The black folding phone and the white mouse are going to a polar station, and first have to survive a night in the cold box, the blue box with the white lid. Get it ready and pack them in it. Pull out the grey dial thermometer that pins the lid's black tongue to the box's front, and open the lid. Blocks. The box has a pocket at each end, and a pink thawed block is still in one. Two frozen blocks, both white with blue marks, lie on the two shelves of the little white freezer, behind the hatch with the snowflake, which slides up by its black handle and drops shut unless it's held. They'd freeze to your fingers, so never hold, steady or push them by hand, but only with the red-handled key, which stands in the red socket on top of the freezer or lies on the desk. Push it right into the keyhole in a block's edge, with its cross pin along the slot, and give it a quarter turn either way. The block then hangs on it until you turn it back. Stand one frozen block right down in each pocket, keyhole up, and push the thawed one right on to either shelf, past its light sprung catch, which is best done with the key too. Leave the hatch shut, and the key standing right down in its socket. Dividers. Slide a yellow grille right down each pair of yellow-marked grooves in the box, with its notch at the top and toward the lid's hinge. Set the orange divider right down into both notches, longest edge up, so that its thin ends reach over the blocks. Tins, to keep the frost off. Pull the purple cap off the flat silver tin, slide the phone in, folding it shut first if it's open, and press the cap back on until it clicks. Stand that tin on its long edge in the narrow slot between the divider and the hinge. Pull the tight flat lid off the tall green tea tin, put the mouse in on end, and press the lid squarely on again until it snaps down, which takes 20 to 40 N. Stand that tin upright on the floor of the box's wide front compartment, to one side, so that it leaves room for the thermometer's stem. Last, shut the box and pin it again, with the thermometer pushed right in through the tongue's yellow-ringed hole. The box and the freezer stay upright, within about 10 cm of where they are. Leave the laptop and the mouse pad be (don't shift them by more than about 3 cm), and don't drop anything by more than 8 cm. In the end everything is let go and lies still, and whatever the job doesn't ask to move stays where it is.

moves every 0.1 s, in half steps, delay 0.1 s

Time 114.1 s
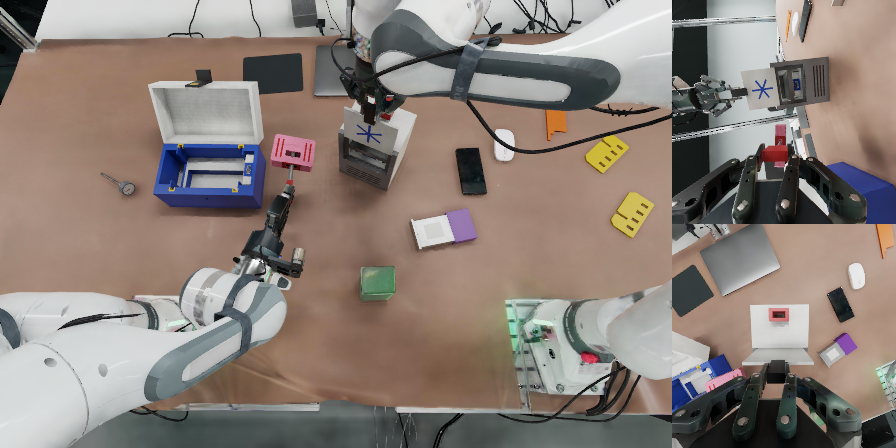C572 R514654359500600500590500456027e611578288 L469679326534511593485599494036e397573221

L590528472504530478490
L585518476504528478490
L590518474507530477490
L590512474510530478490e583580409
L592508474514532479490
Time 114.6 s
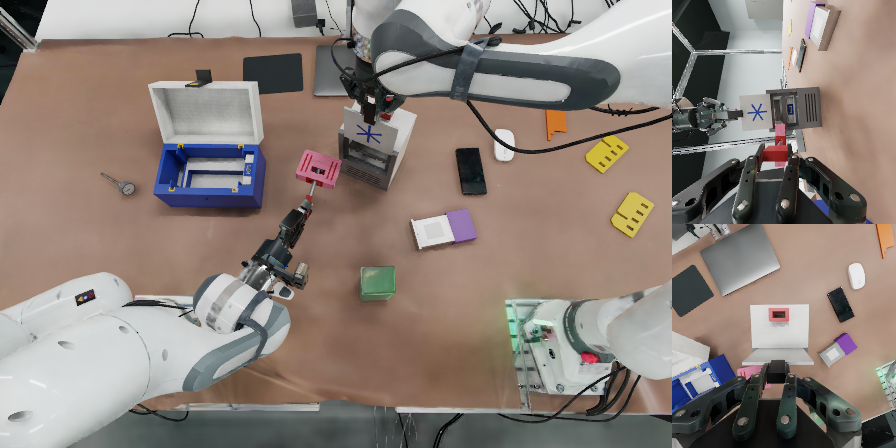C572 R514654359500600500590500456027e611578288 L478690321551509585492600494036e409575228

L578498480516524485490
L576490495516520485490
L573482507514516485490
L574478515510514486490
L568474517509512487490
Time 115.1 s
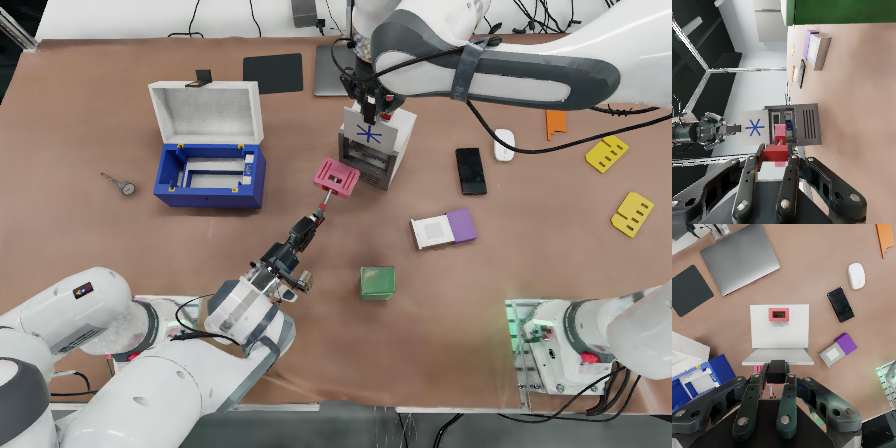C572 R514654359500600500590500456027e611578288 L486695319562504578496600498036e420586216

L563472514508510485490
L559472509508508485490
L560472504508508485490
L561472502509510487490
L561470502509510487490
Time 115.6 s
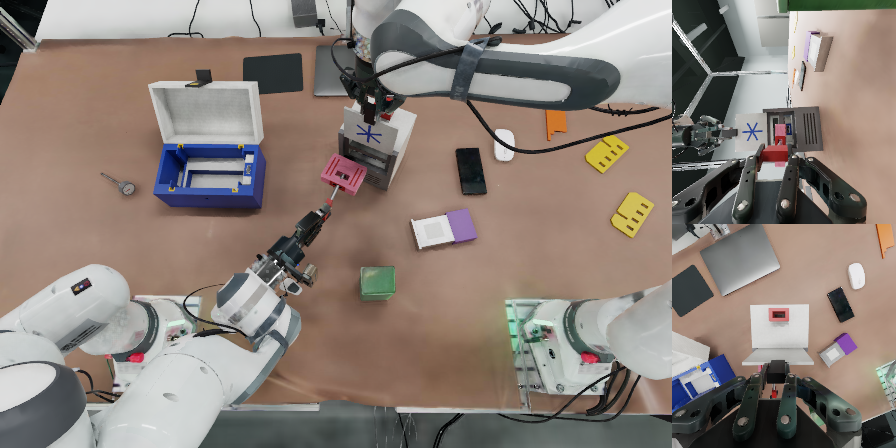C572 R514654359500600500590500456027e611578288 L489697323565503576497600499036e426591216

L554468500509508487490
L549464497509508487490
L546464494507506487490
L544462493507506487490
L544462493507506487490
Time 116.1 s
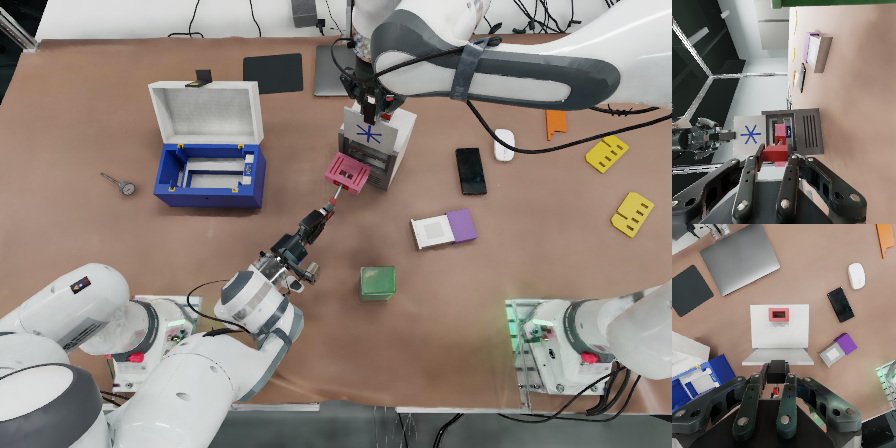C572 R514654359500600500590500456027e611578288 L491698324566502575497600500036e428593215

L544462493506506486490
L538468494505504488490
L524478497504502492490
L510486499
L499490503
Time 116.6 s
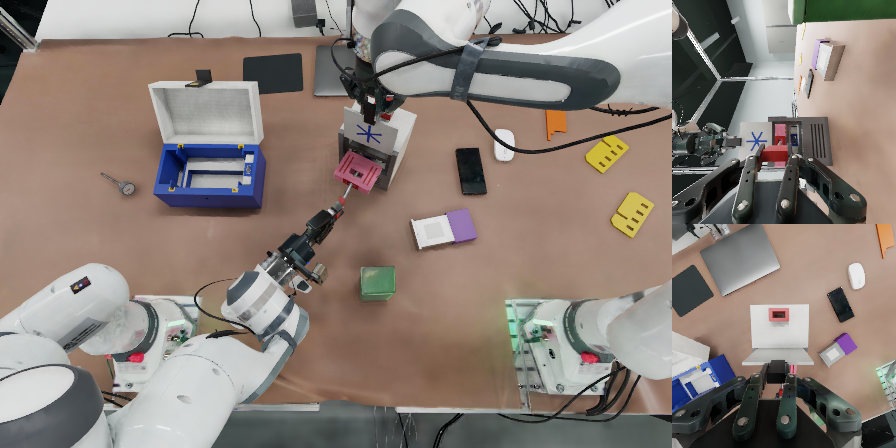C572 R514654359500600500590500456027e611578288 L497694323568497573503600501036e428594215

L494494502
L494494500
L495496497
L495498497
L495500497
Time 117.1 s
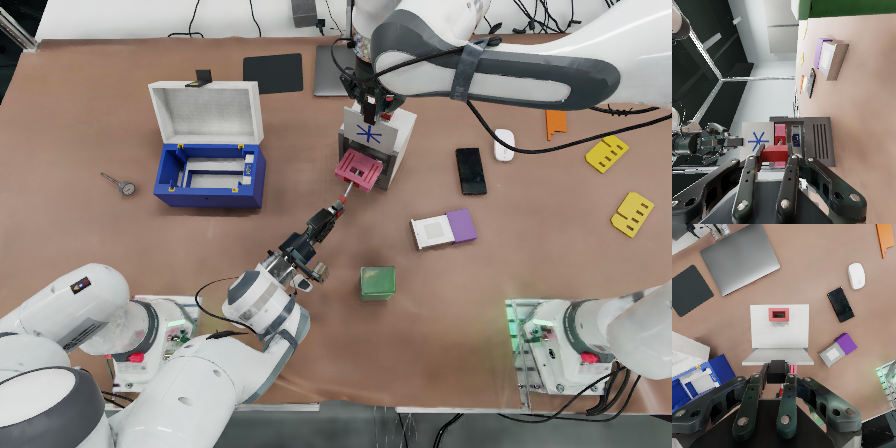C572 R514654359500600500590500456027e611578288 L497693323568496573503600502036e428594214

L494500500
L494502500
L494502502
L494502500
L496502499
